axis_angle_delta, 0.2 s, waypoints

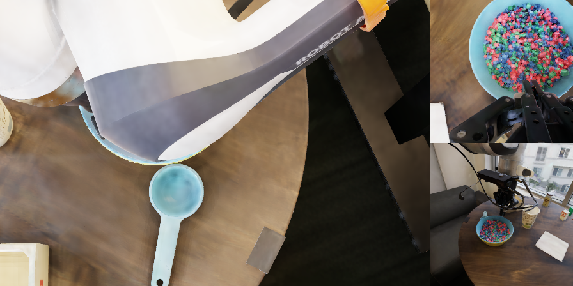R 609 20 134, -17 -8 -98, -10 99 -6, 5. Camera 571 235 816, -6 -18 -98, -95 31 0

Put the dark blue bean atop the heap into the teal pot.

position: -0.6 7.2 -0.8; rotation: -0.07 0.22 0.97 30.8; gripper: 0.0
